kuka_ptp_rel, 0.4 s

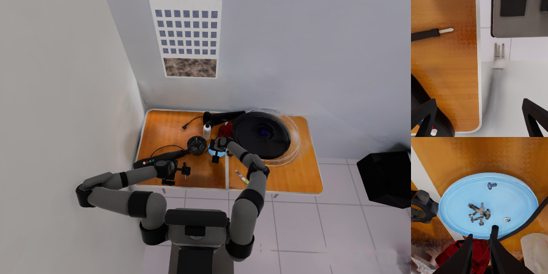R joints -53 17 -67 -61 -69 -28 -48, 552 -84 57, 34 -7 -94, 15 99 -2, 17. L joints -54 73 -75 -142 -6 58 -59, 295 173 174, -3 -1 -100, -100 0 3, 89. Camera -117 -32 1300, 51 3 -86, 5 -100 0

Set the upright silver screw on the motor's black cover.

R: PTP_REL {A1 0.27, A2 -0.45, A3 0.08, A4 0.92, A5 -1.13, A6 -0.38, A7 1.10}
R: GRIP(18.5)
